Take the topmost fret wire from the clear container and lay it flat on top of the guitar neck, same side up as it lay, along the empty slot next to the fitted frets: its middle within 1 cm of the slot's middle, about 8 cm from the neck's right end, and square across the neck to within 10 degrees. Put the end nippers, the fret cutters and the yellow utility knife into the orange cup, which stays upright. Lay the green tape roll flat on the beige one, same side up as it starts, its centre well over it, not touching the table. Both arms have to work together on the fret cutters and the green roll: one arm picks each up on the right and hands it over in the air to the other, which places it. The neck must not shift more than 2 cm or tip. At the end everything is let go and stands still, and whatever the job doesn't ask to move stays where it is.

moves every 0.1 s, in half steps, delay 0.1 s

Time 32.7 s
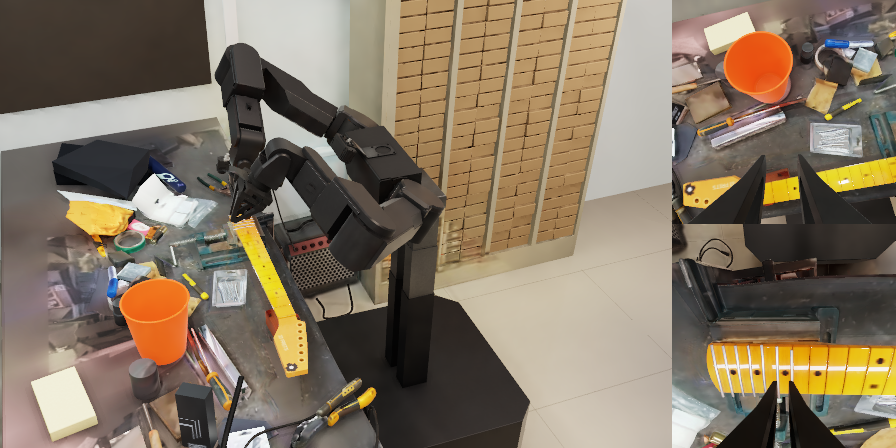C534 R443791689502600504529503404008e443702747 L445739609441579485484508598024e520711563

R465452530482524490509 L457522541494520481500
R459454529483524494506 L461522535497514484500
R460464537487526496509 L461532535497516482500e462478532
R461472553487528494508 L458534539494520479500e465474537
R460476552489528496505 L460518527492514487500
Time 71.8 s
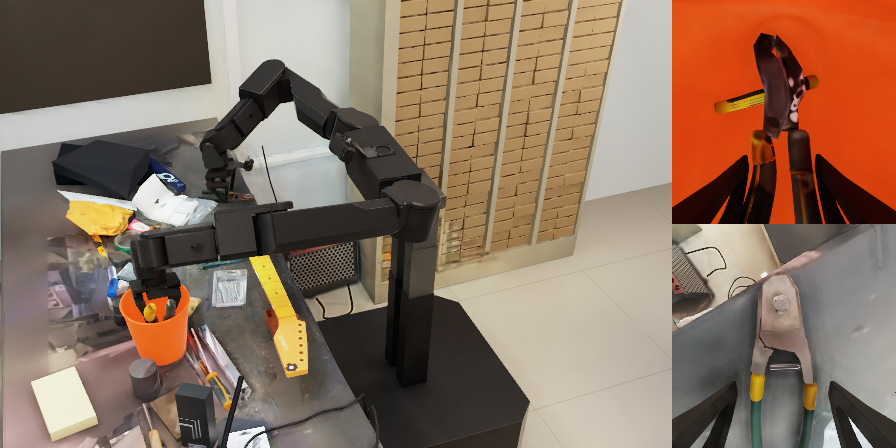C534 R423812748518598499489501401070e457736800 L406787578506596473592505538051e471726596

R498506499
R497506501
R496506501
R496506501
R500500500500500500500
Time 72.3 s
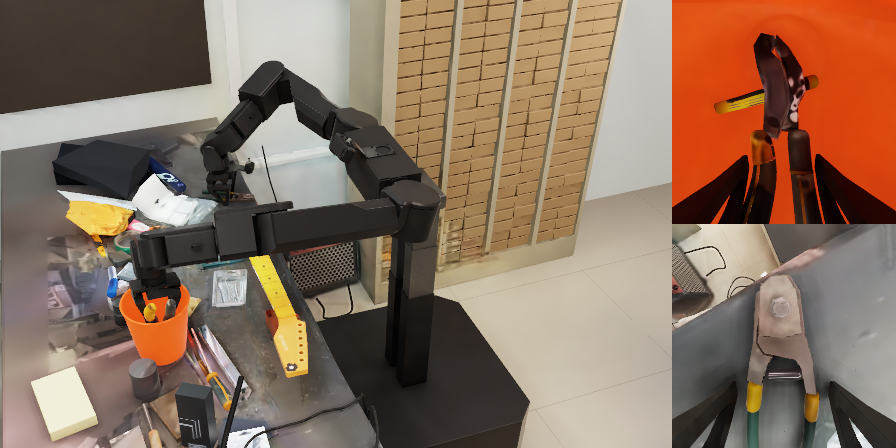C534 R423815748518598498489500401070e456737800 L406787578506596473592505538051e471726596

R500500500
hold
hold
R497496501499502502460
R497494501499502502460
R498494499499500502460
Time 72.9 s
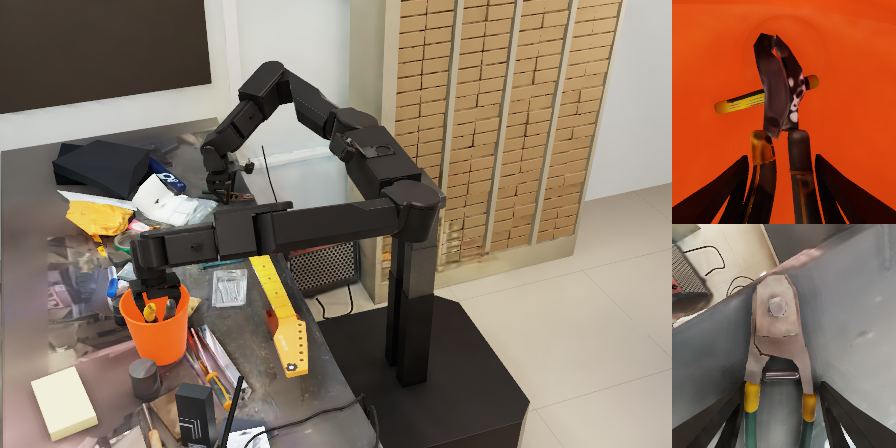C534 R423815747518598498489500401050e456737800 L406787578506596473592505538051e471726596

R498496499498500499460
R498496499497500501460
R496496501499502502460
R497496503
R499498502
R497496501
hold
R501468498499500497490 L499500502500500500514
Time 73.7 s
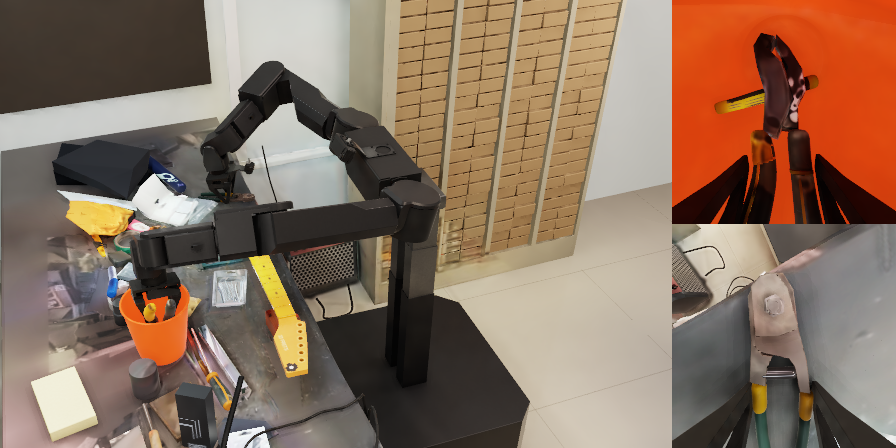C534 R423815747518598498489500401043e456736800 L406787578506596473592505538051e471726596

R504440495498500493490 L500500500500500500512
R493446496 L500500500500500500511
R495446490498500499490 L498496499
R505436485501502492490 L498492499
R496436482 L498492499
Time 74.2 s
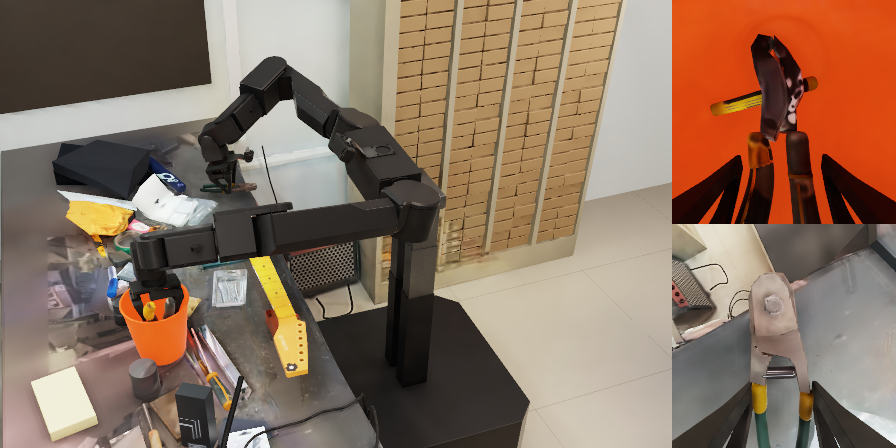C534 R426804747527596497487500401043e458732800 L407788578507596473592504538061e471726595

R501434465497506497490 L496464507501500509500
R518430451496516488490 L495440515502500513500
R522424427493520489490e482448458 L498414518504504518500
R524424413492524491490e475454454 L503410518508502521500
R516436425497522495490 L516428514510504520500
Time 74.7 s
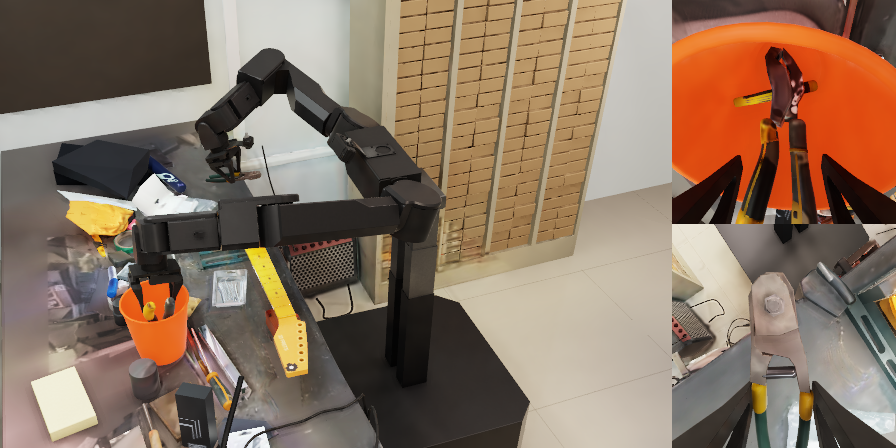C534 R432789736537592489472500404043e456724795 L405778582498597475592512538061e476719593

R515450429492520493490 L525442514513506517500
R516466440492518491490 L527452513514506515500
R498458449499524497490e502432456 L531452514517508518500
R499450441495530496490e511422453 L539448517521510520500
R490466454500522500490 L538454513518508516500
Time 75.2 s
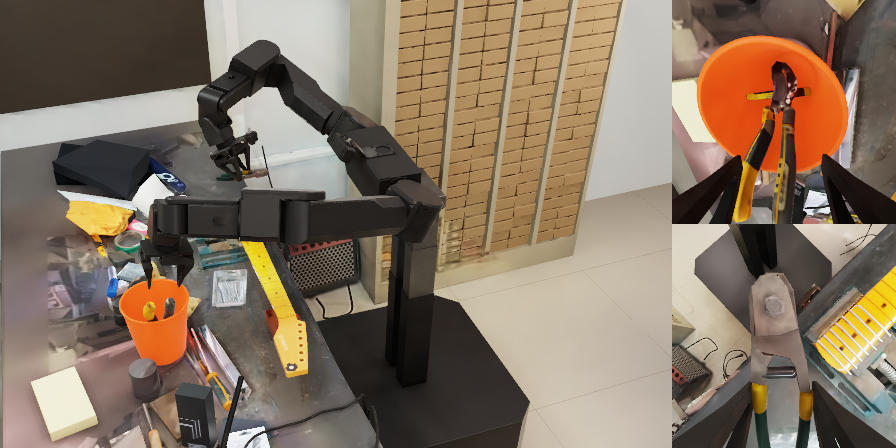C534 R440779719543587477455498411043e454714786 L410766586482598489591521537061e490711583

R495468456499524496490 L538452519520506517500
R506466443494530494490 L543452535525508519500
R499474464502520501490 L539458530520508515500
R501478466501518498490 L539462536520508511500
R502476456495524496490 L539468555525510508500
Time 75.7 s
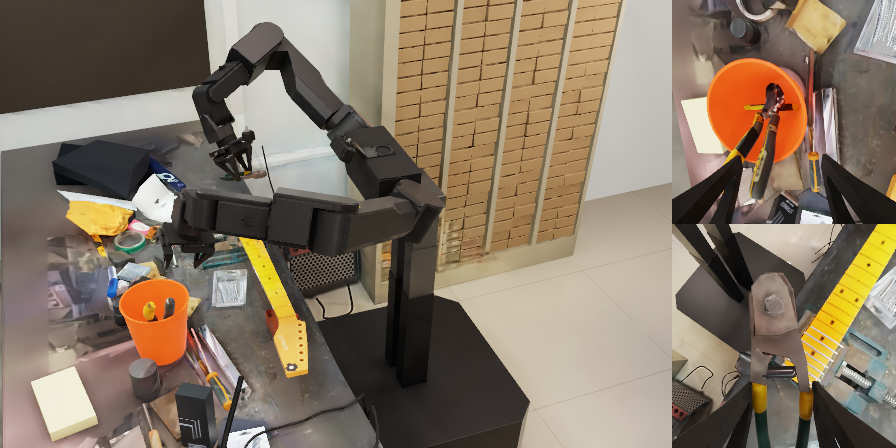C534 R442772706542584465437499422043e457699775 L419757590469595507589526537061e505709572

R500480456495522496490 L540468556523512508500
R501480460495520496490 L541470554522510505500
R501482460495520496490 L539474561523508501500
R508482458493520496490 L540476568523510501500e523512480
R511492474497510497490 L527482545514508503500e518512485
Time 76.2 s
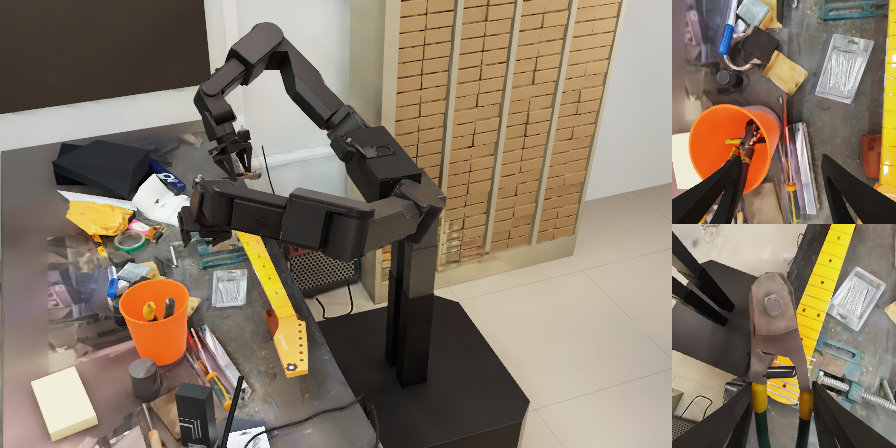C534 R442766695535581453422497437043e457699775 L428752605468590528591521536061e512709568

R513492475497510497490 L528486547518508502496
R508486463495518496490e494510506 L532494555522508497500
R511486461495518496490e494512506 L542494565522510497500
R513488473493508496490 L528496541515506499500
R511492478495510496490 L532490544515508499500
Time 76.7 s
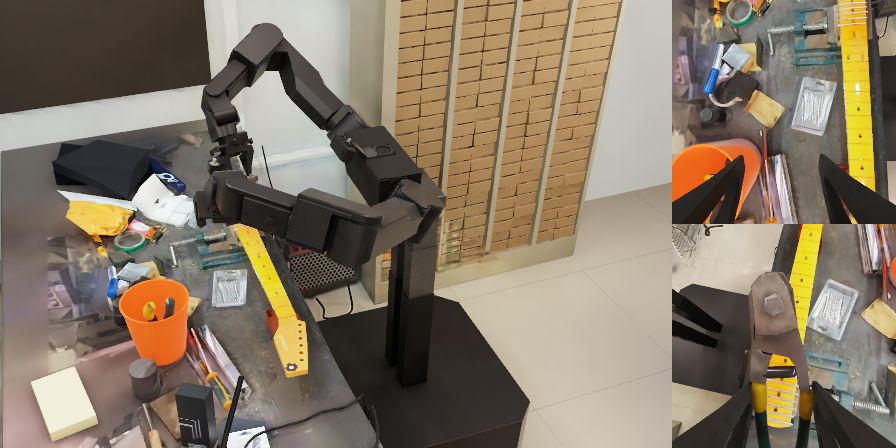C534 R443763687530579446414497449043e456700775 L434749618470585544593515533058e516710565

R507486466493518496490e494518513 L532484555522508499500
R510486463495518496490e489522513 L539484566523510499500
R515486473491510495490 L530490544517508499500e506516487
R511488478495512496490 L530492542515508499500e504520487
R506482468493518496490e492520512 L530490550522506499500
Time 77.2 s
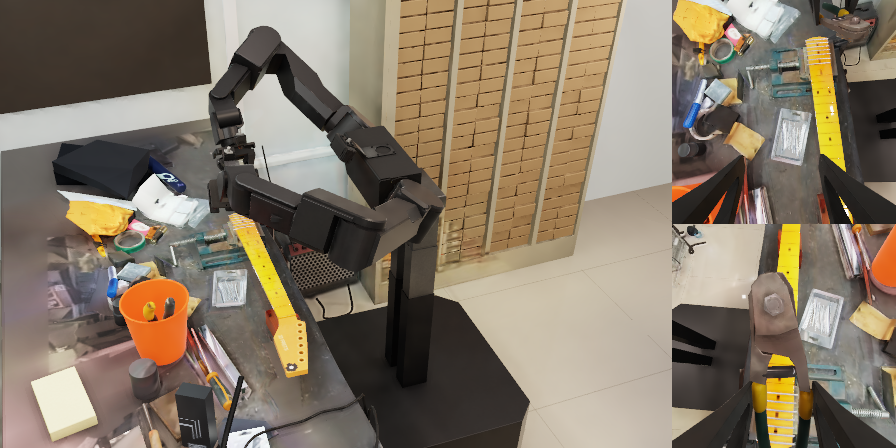C534 R443762680523576439407499462043e455702776 L441746631474577559595510529058e517711564

R508484469494516498490e484528511 L536490556520508498500
R516484472489510494490 L533492547515508499500
R510490482493508496490 L527494534513506500495
R506488483494508498490 L520494528511504497495
R508488484496506499490e489520507 L518494523511504497500
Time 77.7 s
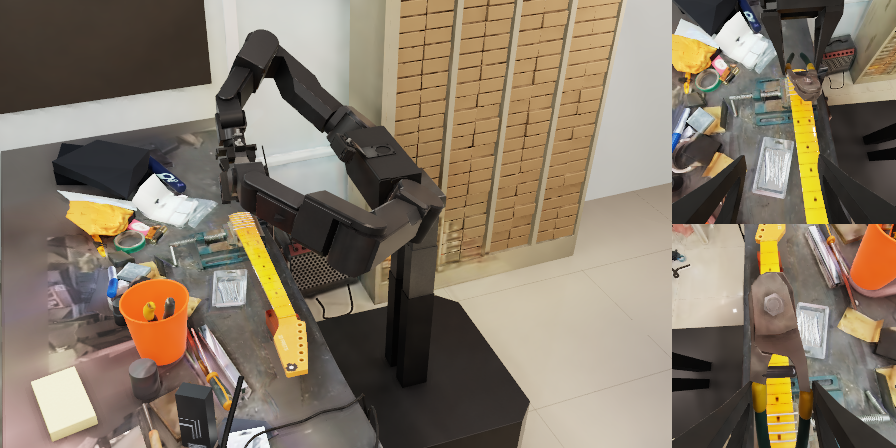C534 R444759673517573434403499474043e453704777 L446744642477569569596506526056e517713563

R511490485498504499490e485524506 L513494517508504501500
R511492485495502496490 L512498515506502500500
R504492493496504499490 L511496512506502500500
R503488491496504499490 L511496512505502497500
R507490492496502499490 L509496511507502498500
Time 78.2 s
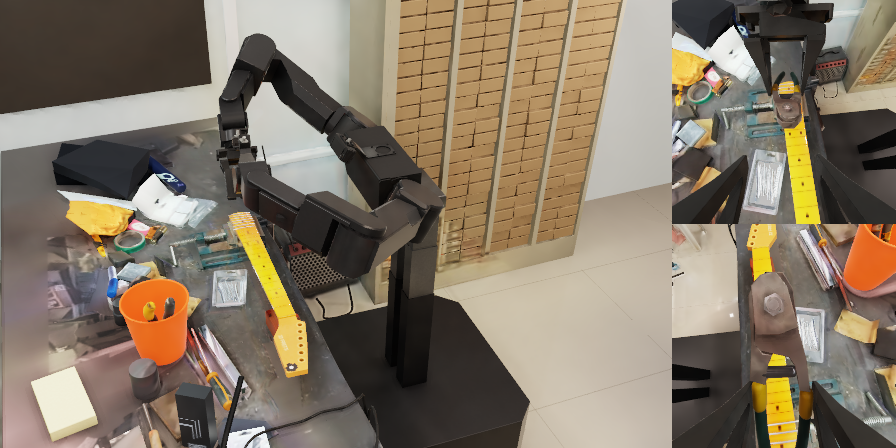C534 R444759670514572432402500481043e451707777 L449743647479564574597504524052e517714562

R505490491496502501490 L508496513506502500500
R506492494 L508498509
R506492496e495508503 L505500504
R506492496e495508503
R504490495
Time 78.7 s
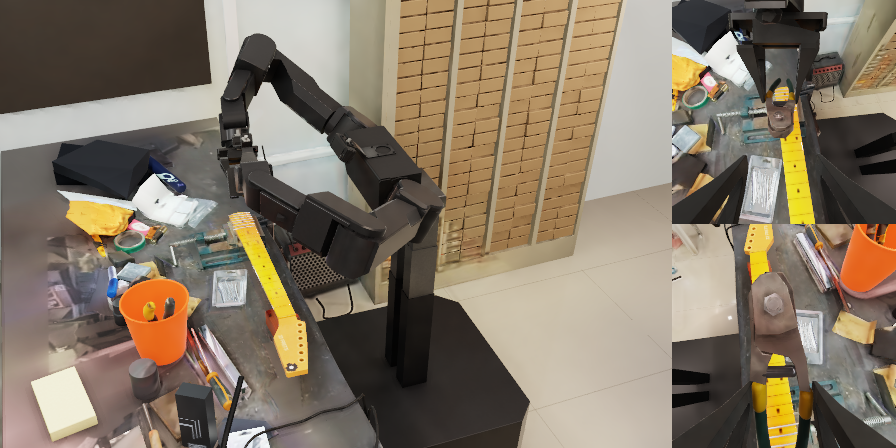C534 R444757669512572431402499482043e451707777 L451742649480562576597503523052e517714562

hold
R503496499
R503496499
hold
hold
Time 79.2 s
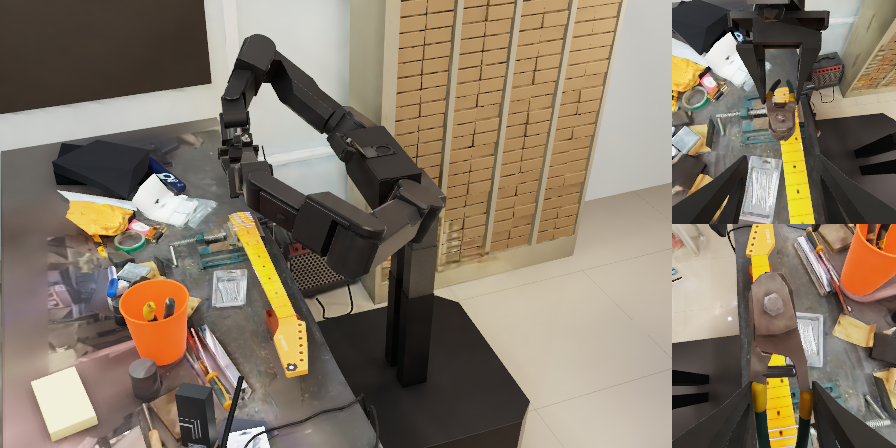C534 R445757669512571431402499482043e451707777 L451742649480562576597503523052e516714562

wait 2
L496508513
L492518529
L494528536
L499526540494506498500
L499520534494504498500
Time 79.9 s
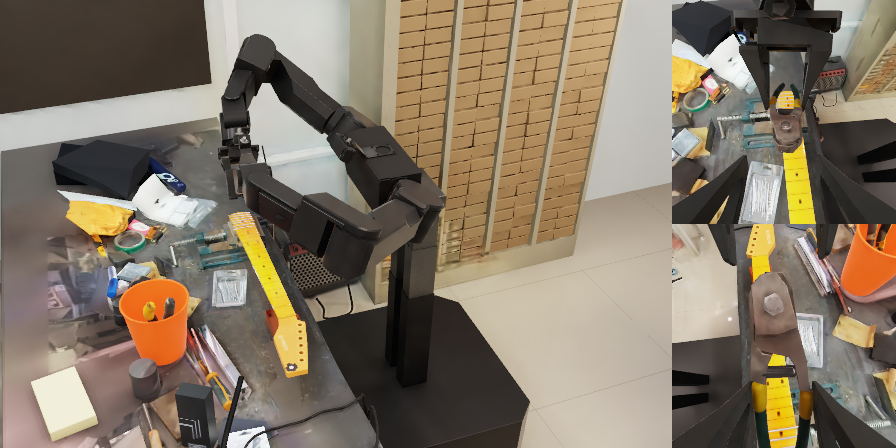C534 R445757669512571431402499482043e451707777 L449745652479561576597502525052e514715563

L497512520
L499514516
L497516516
L499518521
L499516521
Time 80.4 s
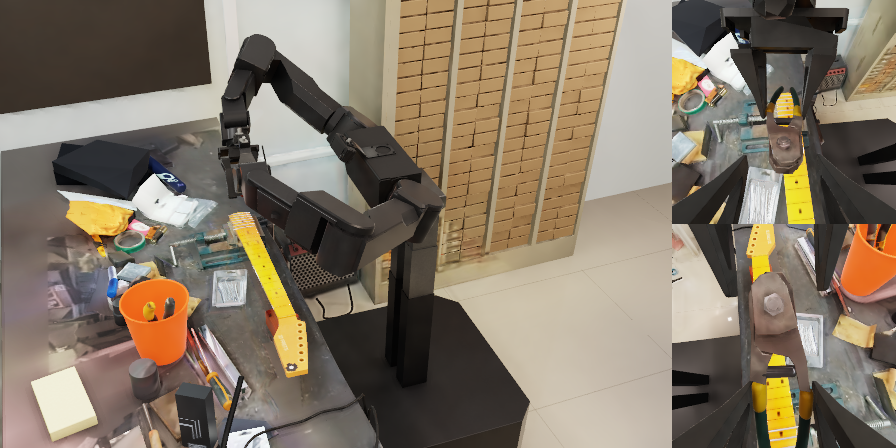C534 R445757669512571431402499482043e451707777 L448747656479561576597502525052e511715565

L497516520
L498514518
L499512515
L501508509
L500508506496502501460
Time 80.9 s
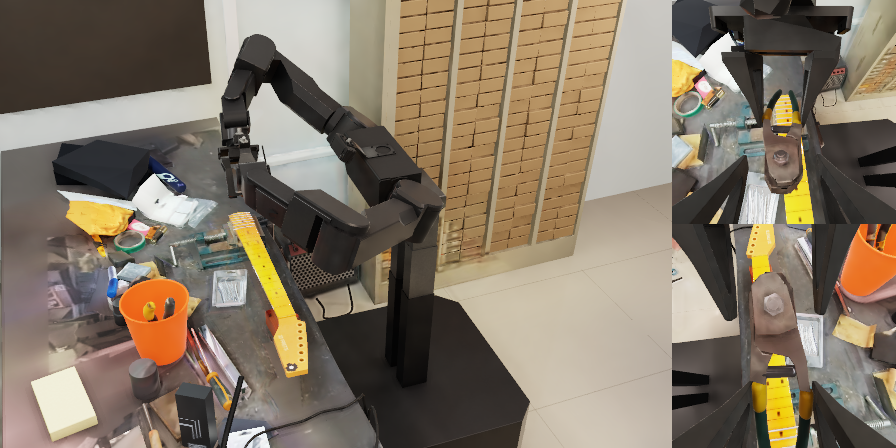C534 R445757669512571431402499482043e451707777 L448748659479562576597502524052e509715566

L500508506496502501460
L500506506498504499462e491506503
L500504506498502499473e491506503
L498506506498502499473
L501504504498502499473
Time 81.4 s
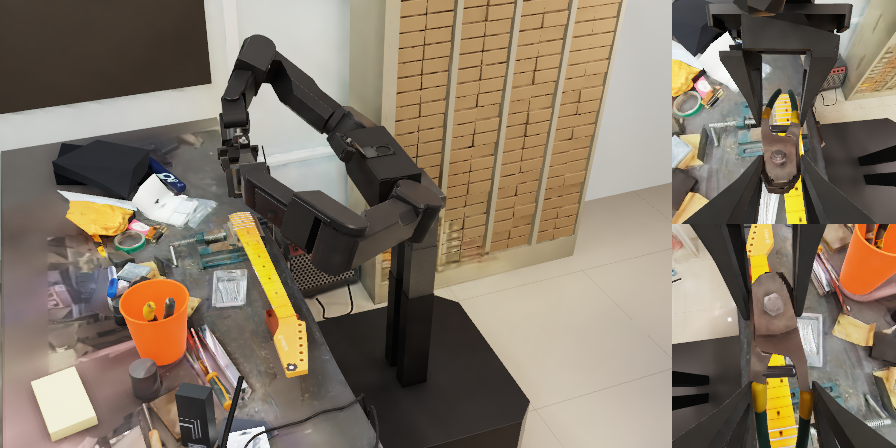C534 R444757669512571431402499482043e451708777 L448749659480562576597502524028e508715566

L499504504
L501502504
L501502504
L501500504
L501500504
L501502504
L501502504
L501502504
R501498498500500500529 L501500504
R501500496500500500529 L501500504
R501500498500500500526 L501500504
R502504501503500499507 L499496496
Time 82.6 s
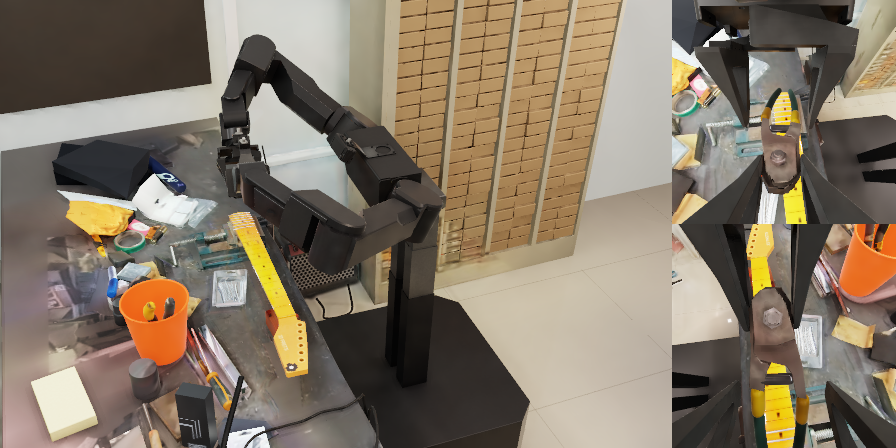C534 R444757669512570430402499482067e451708777 L448750660481564575597502523028e507715566

L498492493
L497494495
L497494495
L499494496
L499496496
R496480520 L501496498
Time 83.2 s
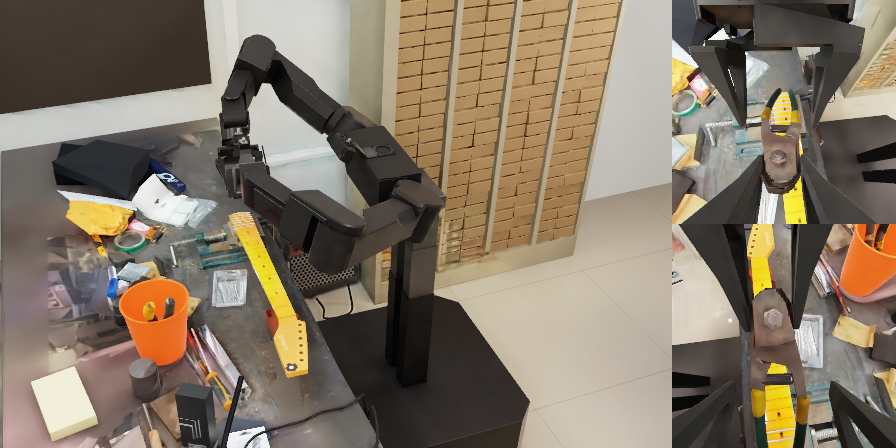C534 R445757669512570430402500482071e451708778 L448750660481563575597502523028e507715566

R492458542
R482456536497504503500
R454460535494516504500 L493482477494494504490
R444472541497522501500 L488466454489488507490
R444472541496522501500 L487458451491488508490
